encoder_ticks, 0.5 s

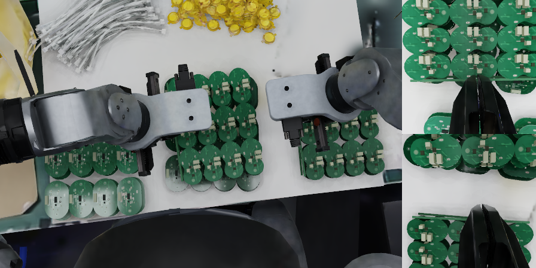R joints -62 -75 76 -15 32 22 47, 217 -133 50, -6 42 -91, 100 7 -3, 0. L joints -76 53 -77 -27 -65 59 -12, 208 23 58, 3 -41 -91, -100 -8 1, 0. Camera 100 -2 726, 15 -1 -99, -6 -100 0
1346,1195,2911,1878,2413,2298,2585,0,1179,2651,1177,1741,1314,2715,1916,0

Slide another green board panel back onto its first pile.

1326,1221,2904,1853,2417,2338,2568,0,1186,2690,1168,1726,1338,2691,1890,0
